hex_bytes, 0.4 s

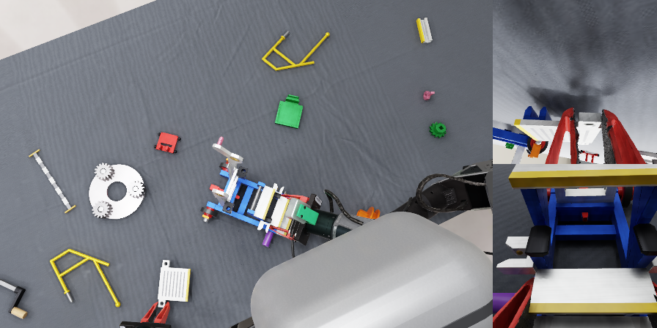R 80 874 92, -81 49 31, 37 1 93, 72. L -194 891 -122, 15 83 53, -99 15 4, 16. Camera 923, 0 97 23, 100 0 0

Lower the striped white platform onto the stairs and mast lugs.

800800800800800800A737607C07237F9801802FFF
